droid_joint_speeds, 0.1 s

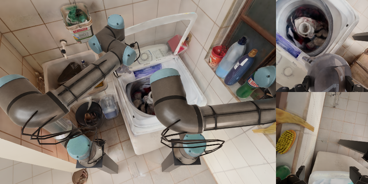R joints 3 -113 109 -86 -90 -117, 152 -616 228, 0 0 -100, -51 86 0, 88. L joints 49 -89 93 -96 -83 -97, 494 93 218, 12 6 -99, -83 55 -7, 70. Camera -189 -21 962, 52 1 -85, -2 -100 -2

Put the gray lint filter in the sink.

[0.00, 0.00, 0.00, 0.00, 0.00, 0.00, 0.00, 0.21, -0.83, 0.69, -0.22, -0.09, -0.57, 0.65]
